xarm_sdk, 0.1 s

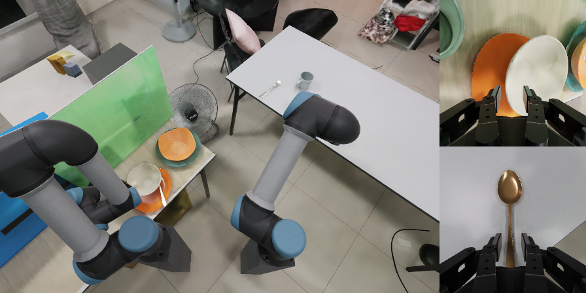R 666 -572 41, 10 -41 -91, -97 -23 0, 28. L 230 423 101, 41 -33 -85, 66 -53 53, 32. Camera -143 -17 1229, 49 1 -87, 3 -100 1
right.set_servo_cartesian([666.1, -571.6, 41.1, 179.9, -25.1, -76.7])
right.set_gripper_position(281)
left.set_servo_cartesian([230.1, 422.7, 100.8, 148.2, 0.3, 51.3])
left.set_gripper_position(318)

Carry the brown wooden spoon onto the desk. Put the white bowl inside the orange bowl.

right.set_servo_cartesian([668.0, -571.6, 33.3, 180.0, -25.3, -76.7])
right.set_gripper_position(282)
left.set_servo_cartesian([234.3, 420.7, 81.0, 148.1, 0.2, 51.3])
left.set_gripper_position(319)
